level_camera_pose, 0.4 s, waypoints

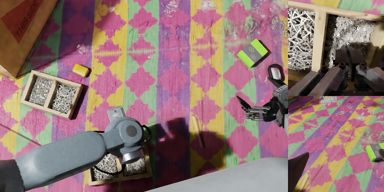R 294 952 284, -41 57 71, 86 -1 51, 101. L -46 1145 135, 0 100 1, 94 0 35, 3. Camera 1183, 0 96 26, 100 0 0
R573738321459557571586499551101 L489786284500600501594500535003

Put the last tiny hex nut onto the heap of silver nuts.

L489784283497600499594503534013
